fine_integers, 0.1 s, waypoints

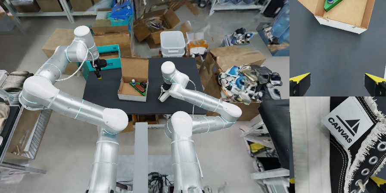R 742 -244 74, 27 -19 -94, 70 72 6, 85. L 739 392 270, 0 0 -100, -99 -12 0, 85. Camera -117 -18 1266, 53 2 -85, 0 -100 -2
74217,-24413,7416,10702,25993,-1016,8489,73881,39233,26995,-23495,20801,39,8496

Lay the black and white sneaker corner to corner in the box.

74311,-24537,7258,10769,25979,-1044,8540,73866,39254,26972,-23524,20792,24,8510
